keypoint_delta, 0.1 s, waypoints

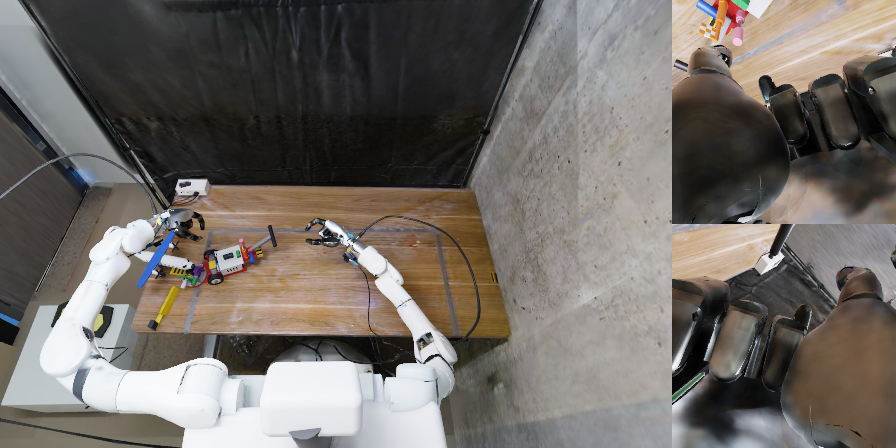R -82 1127 695, -95 29 -7, 7 -2 -100, 36, tips -30 -138 240, -27 -184 241, -7 -144 142, 13 -146 138, 32 -150 128. L -454 1066 660, 33 94 -4, -15 10 98, 34, tips -34 147 232, -34 189 233, -12 152 144, 5 158 133, 24 162 123. Camera 1373, 2 83 55, 100 -2 0

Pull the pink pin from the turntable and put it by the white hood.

done
